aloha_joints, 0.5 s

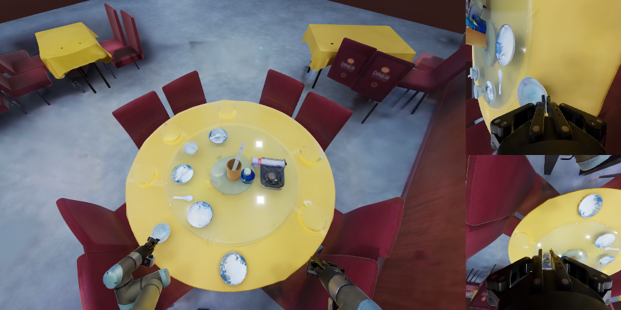R joints 45 -128 111 -95 -71 -41, 369 -303 407, 46 1 -89, -1 100 0, 19. L joints 114 -76 138 -183 -112 -57, 441 480 65, 57 -16 -80, -78 21 -60, 5. Camera 312 24 1224, 55 3 -83, 5 -100 0
[1.992, -1.318, 2.408, -3.198, -1.962, -0.989, 0.05, 0.789, -2.228, 1.946, -1.652, -1.235, -0.715, 0.22]

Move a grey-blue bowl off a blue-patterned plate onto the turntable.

[1.992, -1.285, 2.413, -3.235, -1.962, -0.988, 0.00, 0.789, -2.228, 1.946, -1.652, -1.235, -0.715, 0.22]
